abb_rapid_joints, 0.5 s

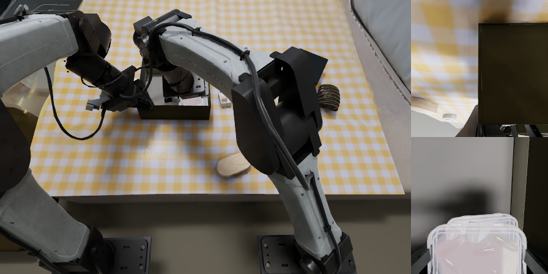R joints 39 136 120 -71 16 35, 398 32 53, 21 -18 -96, 4 -98 19, 69. L joints 0 111 82 -64 32 -92, 347 138 84, -4 -53 -84, 100 2 -6, 2. Camera 48 0 551, 41 -1 -91, -2 -100 0
T_ROB_R: MoveAbsJ [38.9,135.7,119.7,-70.8,15.9,34.9], vmax, fine, tool0;
T_ROB_R: g_MoveTo 68.8;
T_ROB_L: MoveAbsJ [-0.5,110.6,82.5,-64.4,32.2,-91.8], vmax, fine, tool0;
T_ROB_L: g_MoveTo 1.9;

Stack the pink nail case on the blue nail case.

T_ROB_R: MoveAbsJ [38.9,136.1,120.5,-71.2,15.8,35.3], vmax, fine, tool0;
T_ROB_R: g_MoveTo 81.6;
T_ROB_L: g_MoveTo 0.0;
